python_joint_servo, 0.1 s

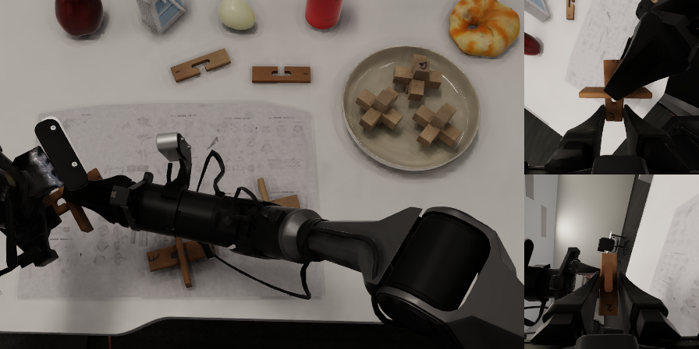R joints 60 133 -78 -27 -53 93, 242 245 162, 17 99 -2, 20 -5 -98, 27. L joints -7 65 -42 -2 57 54, 218 284 163, 21 -5 -98, -82 -55 -15, 27. Camera -1 26 859, 37 0 -93, 4 -100 1
right.servo_j([1.042, 2.315, -1.356, -0.479, -0.922, 1.622])
right.gripper.move(0.027)
left.servo_j([-0.127, 1.129, -0.729, -0.034, 0.987, 0.944])
left.gripper.move(0.027)

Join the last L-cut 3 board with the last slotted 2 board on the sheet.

right.servo_j([1.041, 2.314, -1.356, -0.480, -0.921, 1.623])
right.gripper.move(0.040)
left.servo_j([-0.127, 1.129, -0.729, -0.034, 0.984, 0.943])
left.gripper.move(0.015)
